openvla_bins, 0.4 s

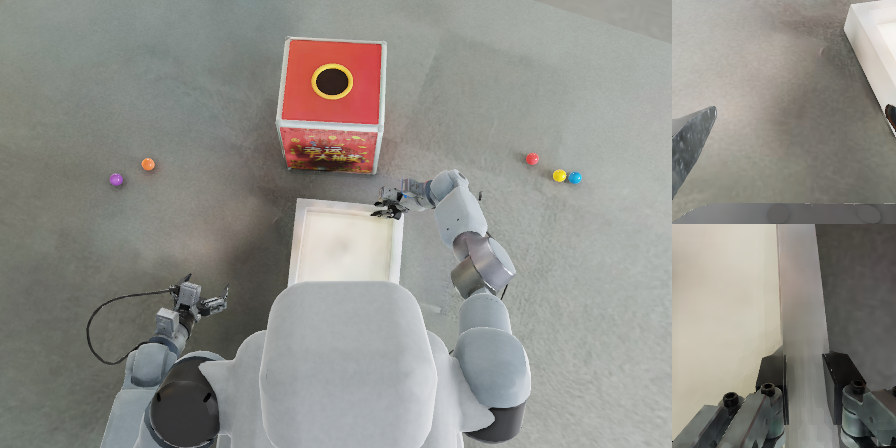R 112 -39 1544, -64 19 75, 10 -94 32, 20. L -327 143 1292, 21 -53 82, 97 24 -9, 101. Camera 1490, 0 -32 -95

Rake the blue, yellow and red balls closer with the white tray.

129 117 107 127 128 128 0 128 128 128 128 128 128 255
